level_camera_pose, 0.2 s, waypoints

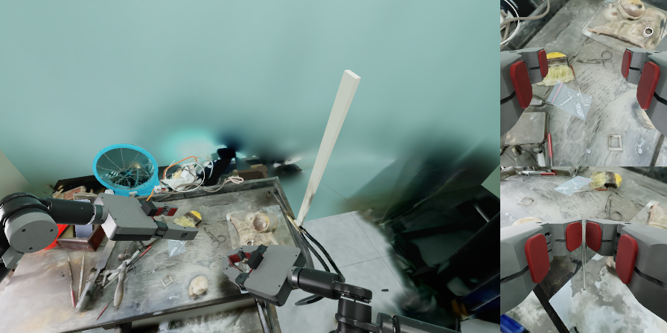R -70 737 382, -68 58 46, 57 2 82, 10. L -218 656 474, 50 73 46, 66 2 -75, 106. Base. Camera 787, 0 66 75, 100 0 0
R483684346432558546557502582010 L446664368550573546566502425106 B500500500

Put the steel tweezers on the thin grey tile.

R485685345432558545556502583009
